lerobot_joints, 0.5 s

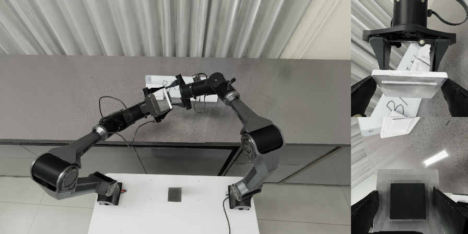R joints 24 95 -80 57 55 42, 338 20 158, 19 81 -55, -61 -34 -71, 66. L joints -21 72 -39 59 -32 -5, 309 42 170, 64 -75 -18, -61 -34 -71, 86. Camera -176 -23 785, 54 3 -84, 3 -100 -1
{"right_j1.pos": 23.8, "right_j2.pos": 95.3, "right_j3.pos": -79.9, "right_j4.pos": 57.5, "right_j5.pos": 54.8, "right_j6.pos": 42.1, "right_grip.pos": 68, "left_j1.pos": -20.5, "left_j2.pos": 71.8, "left_j3.pos": -38.8, "left_j4.pos": 59.1, "left_j5.pos": -32.4, "left_j6.pos": -4.6, "left_grip.pos": 88}

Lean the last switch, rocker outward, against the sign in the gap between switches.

{"right_j1.pos": 21.5, "right_j2.pos": 92.7, "right_j3.pos": -78.9, "right_j4.pos": 56.3, "right_j5.pos": 57.0, "right_j6.pos": 42.4, "right_grip.pos": 68, "left_j1.pos": -19.4, "left_j2.pos": 70.6, "left_j3.pos": -38.1, "left_j4.pos": 60.9, "left_j5.pos": -33.2, "left_j6.pos": -6.7, "left_grip.pos": 46}
